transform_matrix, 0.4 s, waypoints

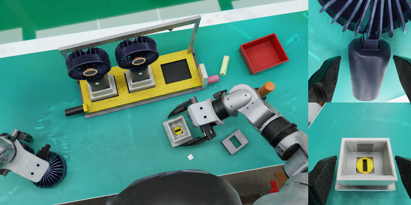R 196 -59 33, -18 85 -50, 98 20 0, 70. L 206 322 16, 9 11 -99, -77 63 0, 64. Camera 98 16 731, 24 -4 -97, -17 -99 0
right matrix: -0.101 0.979 -0.177 0.196 0.492 0.204 0.846 -0.059 0.865 -0.001 -0.502 0.033; gripper: 0.070
left matrix: -0.628 -0.773 0.088 0.206 -0.765 0.634 0.113 0.322 -0.143 0.004 -0.990 0.016; gripper: 0.064

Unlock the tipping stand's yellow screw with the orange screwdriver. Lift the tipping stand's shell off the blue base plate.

right matrix: -0.102 0.979 -0.177 0.196 0.491 0.204 0.847 -0.059 0.865 0.000 -0.502 0.033; gripper: 0.075
left matrix: -0.613 -0.784 0.096 0.210 -0.773 0.621 0.130 0.328 -0.162 0.005 -0.987 0.020; gripper: 0.075
